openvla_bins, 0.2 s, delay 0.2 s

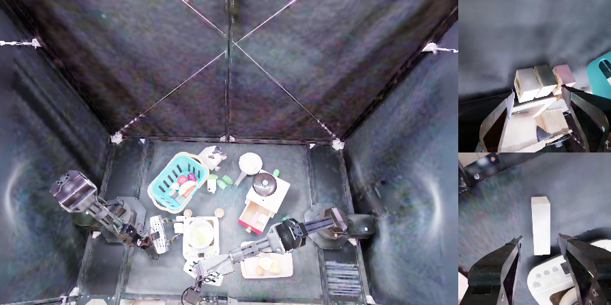R -100 501 1058, -8 52 85, -92 -36 13, 38. L -239 341 1152, 47 2 88, -27 -95 17, 55. Camera 1225, 2 -44 -90

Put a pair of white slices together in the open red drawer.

127 132 132 128 128 128 164 127 127 128 129 128 128 64
